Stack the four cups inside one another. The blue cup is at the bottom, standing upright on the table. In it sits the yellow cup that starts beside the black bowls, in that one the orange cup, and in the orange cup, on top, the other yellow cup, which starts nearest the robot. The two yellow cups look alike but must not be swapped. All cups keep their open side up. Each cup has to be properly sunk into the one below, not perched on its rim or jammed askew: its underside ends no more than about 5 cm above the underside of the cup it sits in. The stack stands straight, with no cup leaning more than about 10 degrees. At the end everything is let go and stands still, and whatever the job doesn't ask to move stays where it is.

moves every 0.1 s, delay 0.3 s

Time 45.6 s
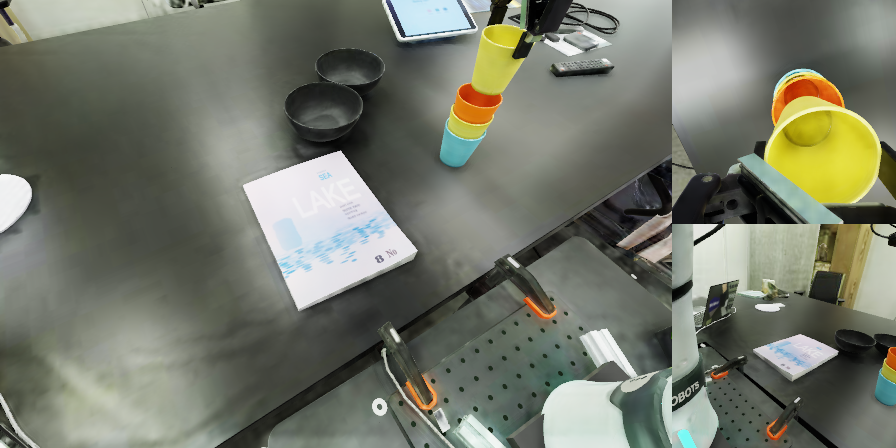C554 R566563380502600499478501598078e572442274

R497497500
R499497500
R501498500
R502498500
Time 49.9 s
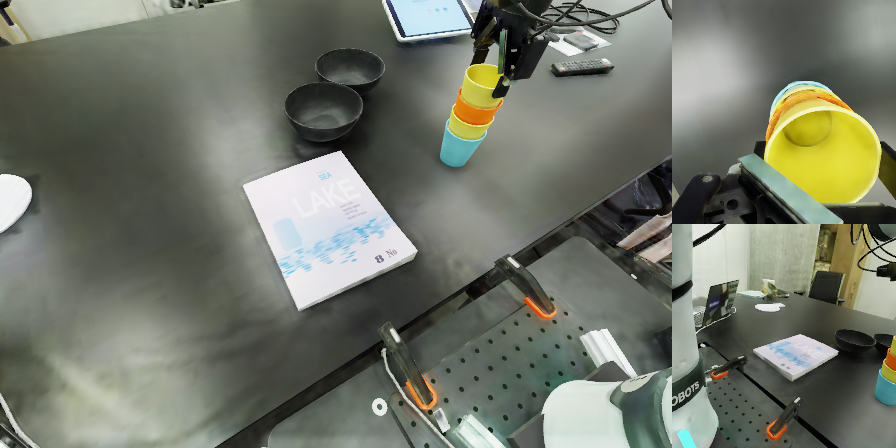C554 R565579379500600500479500598078e569445282

R500499501500500500510
R500499500500500500510
R500499500500500500506
hold
hold
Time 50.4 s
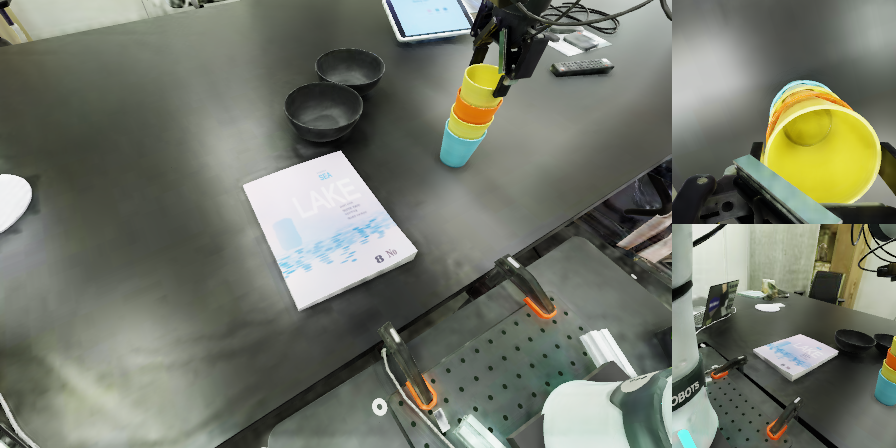C554 R565579380500600500479500598088e569445282

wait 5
R500486499
R500473499
R502453494
R505436489
R510436481
R515442475
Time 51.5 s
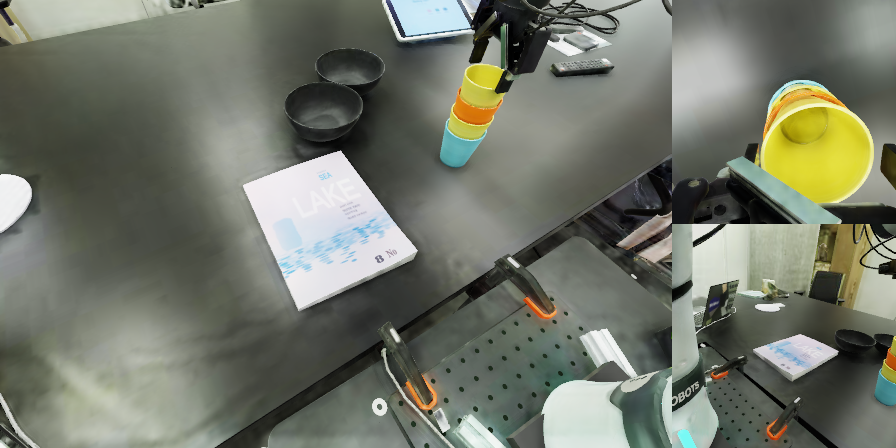C554 R564573380499600500478500598088e570444278

R513463478
R510481482
R507496486500502498500
R505502489499502497500
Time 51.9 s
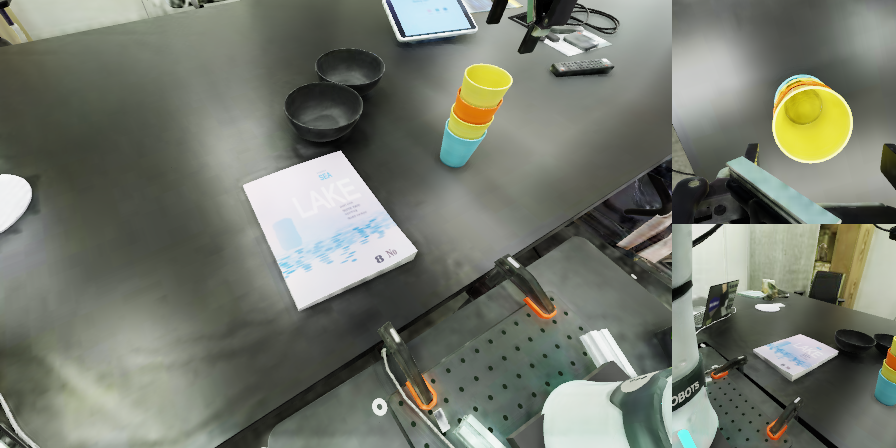C554 R566556377498600500477499597088e573441269

R505503491499502497500
R505502493500502497500
R503501494
R502499496
